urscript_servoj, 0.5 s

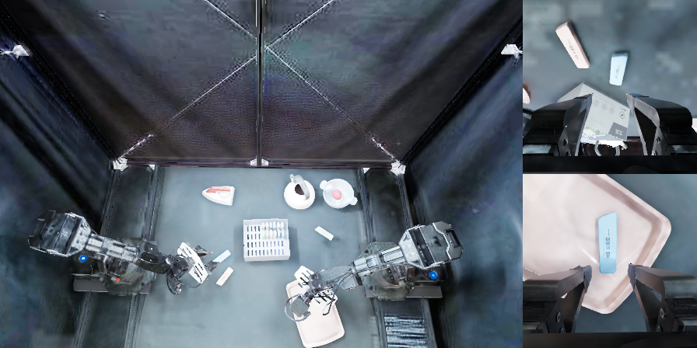R joints 14 -3 42 0 45 -33, -75 -182 44, -2 8 -100, 68 73 4, 37. L joints -9 -14 60 55 23 77, 22 158 70, 25 -52 -82, 73 65 -20, 38. Camera -211 -2 1252, 44 0 -90, 1 -100 1
servoj([0.2449, -0.0492, 0.7263, -0.0024, 0.7881, -0.5684]) # right
rq_move(101) # right
servoj([-0.1600, -0.2411, 1.0431, 0.9639, 0.4070, 1.3444]) # left
rq_move(97) # left

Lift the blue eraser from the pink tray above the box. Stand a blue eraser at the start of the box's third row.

rq_move(96) # right
servoj([-0.1763, -0.1407, 1.0230, 0.9925, 0.4240, 1.3562]) # left
rq_move(92) # left
